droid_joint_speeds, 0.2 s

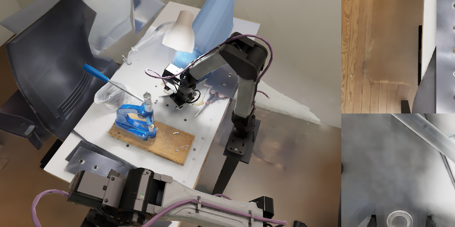R joints -8 97 44 -26 4 18, 286 -282 12, 17 -9 -98, -44 -90 1, 33. L joints 13 73 91 -79 5 10, 270 278 323, 49 2 -87, 3 -100 0, 90. Camera 53 369 977, 22 -51 -83, -92 -39 0

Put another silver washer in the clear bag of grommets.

[-0.01, 0.00, 0.01, -0.01, 0.01, -0.01, 0.88, 0.00, 0.00, 0.00, 0.00, 0.00, 0.00, 0.00]
